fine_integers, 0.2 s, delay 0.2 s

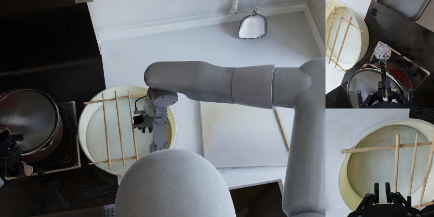R 393 19 128, 0 17 -98, 0 98 17, 12. L 352 363 209, 8 -47 -88, -48 76 -45, 7. Camera -37 40 1196, 41 -6 -91, -15 -99 0
39263,1921,12800,49,-31280,-2734,1224,35165,36287,20941,7725,-28978,7587,691

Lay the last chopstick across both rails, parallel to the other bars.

38707,-4664,12901,67,-31390,-2402,1156,35177,36262,20943,7712,-28985,7573,0
